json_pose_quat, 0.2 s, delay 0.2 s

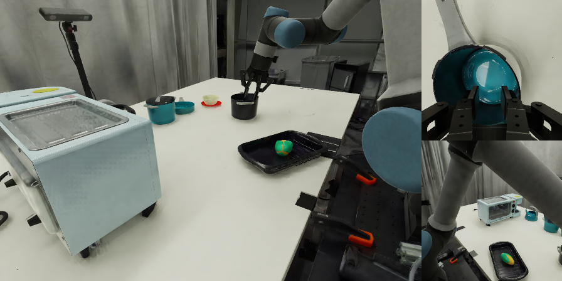R 578 -319 96, 25 6 -97, -94 -20 -26, 26. Camera 187 496 348, 52 -72 -45, -82 -58 -3
{"arm": {"position": [0.578, -0.319, 0.096], "rotation": [0.104, -0.772, 0.623, -0.080], "gripper": 0.026}}

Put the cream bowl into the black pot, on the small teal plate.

{"arm": {"position": [0.580, -0.320, 0.097], "gripper": 0.025}}
